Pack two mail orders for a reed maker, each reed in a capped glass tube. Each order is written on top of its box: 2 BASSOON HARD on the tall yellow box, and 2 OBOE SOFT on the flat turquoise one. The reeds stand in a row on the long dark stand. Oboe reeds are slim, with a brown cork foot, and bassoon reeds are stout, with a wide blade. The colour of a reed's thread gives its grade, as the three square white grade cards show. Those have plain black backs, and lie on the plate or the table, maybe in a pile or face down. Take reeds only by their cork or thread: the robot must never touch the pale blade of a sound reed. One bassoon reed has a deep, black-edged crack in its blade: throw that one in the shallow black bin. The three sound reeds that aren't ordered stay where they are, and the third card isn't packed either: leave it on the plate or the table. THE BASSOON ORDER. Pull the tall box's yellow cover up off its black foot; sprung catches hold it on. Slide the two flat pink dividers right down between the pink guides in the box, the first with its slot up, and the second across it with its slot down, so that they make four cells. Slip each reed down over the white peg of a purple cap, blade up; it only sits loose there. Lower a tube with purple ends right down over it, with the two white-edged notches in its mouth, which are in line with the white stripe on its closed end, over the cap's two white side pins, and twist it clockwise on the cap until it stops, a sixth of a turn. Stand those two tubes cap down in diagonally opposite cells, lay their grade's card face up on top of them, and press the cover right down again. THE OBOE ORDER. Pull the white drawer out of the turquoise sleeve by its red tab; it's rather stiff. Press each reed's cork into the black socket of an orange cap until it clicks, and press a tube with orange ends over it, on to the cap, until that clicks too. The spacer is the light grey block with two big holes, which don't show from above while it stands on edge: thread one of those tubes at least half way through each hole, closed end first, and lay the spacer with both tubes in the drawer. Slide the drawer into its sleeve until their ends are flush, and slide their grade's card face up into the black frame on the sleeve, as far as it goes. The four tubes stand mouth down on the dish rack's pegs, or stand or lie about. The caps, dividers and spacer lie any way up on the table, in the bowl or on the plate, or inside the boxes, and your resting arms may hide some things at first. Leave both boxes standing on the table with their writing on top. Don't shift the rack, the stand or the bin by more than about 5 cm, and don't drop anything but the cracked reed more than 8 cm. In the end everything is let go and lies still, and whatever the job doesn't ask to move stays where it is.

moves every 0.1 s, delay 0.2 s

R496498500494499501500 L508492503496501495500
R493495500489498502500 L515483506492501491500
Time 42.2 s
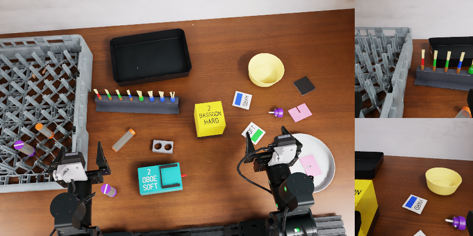C569 R554689317485515598599495516094 L432688305487514598599498514094

R490488500486497503500 L522476508489500488500
R488474502488498505500 L523469508491497487500
R488473504489498505500 L526474506490495487500
R489476505488499504500 L528478505489493488500
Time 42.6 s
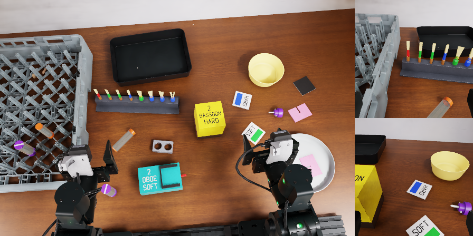C569 R551691316482533593598499519094 L441686307496530595599491507094

R493479505493500503500 L517479505494491491500
R492479506494500503500 L517480505497490494500
R491480506493501503500 L523481503497491496500
R491480506493501502500 L524482503498492497500
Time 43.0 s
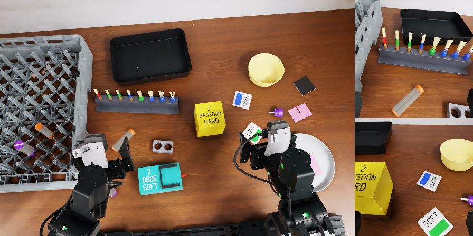C569 R548689316479546587598504521094 L452684308499544590598485509094

R491480508493501502500 L525481505501491498500
R491480509492501502500 L528481505502492499500
R491481509493501502500 L526482505503493499500
R489481509493501501500 L528483505505493499500
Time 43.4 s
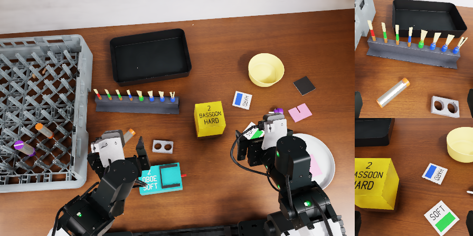C569 R545687317479558579597508521094 L463683307498551586599488510094

R488482510492501501500 L531486505505494500500
R489482511494501501500 L529486505506494499500
R488483511494501501500 L530489505506494499500
R487485511492501500500 L533490504507495499500
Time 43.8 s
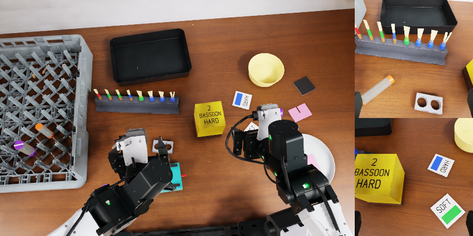C569 R542686319479568570597510520094 L475683308495552586599492510094

R487483511494501500500 L531491504507496499500
R485482513494501500500 L532494504507496499500
R483482512493501500500 L536495505508497499500
R483482513495502500500 L533496504507497499500
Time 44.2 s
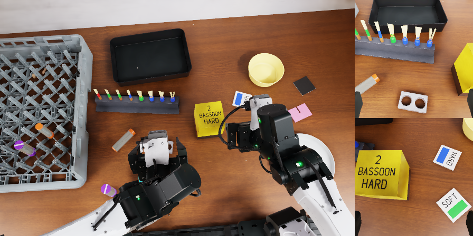C569 R538686321480577560597511520094 L485685308493550587599495511094

R480481513495502500500 L533498504507497499500
R478481513494502500500 L537499505508497497500
R479481514495502500500 L535499504508498497500
R477481514496502500500 L535501504507498497500
